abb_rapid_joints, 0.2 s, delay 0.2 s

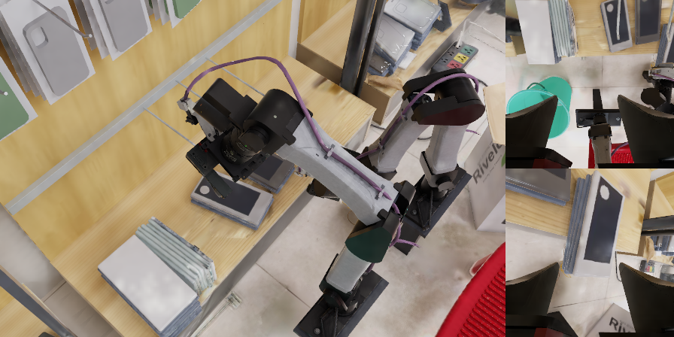R joints 52 98 24 8 52 11, 238 -95 110, 77 -29 -57, 18 -76 63, 87. L joints 10 85 109 -88 4 10, 271 235 439, 46 1 -89, 0 -100 -1, 87. Camera -104 596 1274, 36 -40 -84, -75 -67 0
T_ROB_R: MoveAbsJ [51.8,98.5,23.9,7.5,51.9,11.4], vmax, fine, tool0;
T_ROB_R: g_MoveTo 86.6;
T_ROB_L: MoveAbsJ [10.5,84.7,109.4,-87.5,4.3,10.0], vmax, fine, tool0;
T_ROB_L: g_MoveTo 87.0;

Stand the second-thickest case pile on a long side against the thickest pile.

T_ROB_R: MoveAbsJ [60.2,120.7,35.5,1.9,68.0,14.3], vmax, fine, tool0;
T_ROB_R: g_MoveTo 87.0;
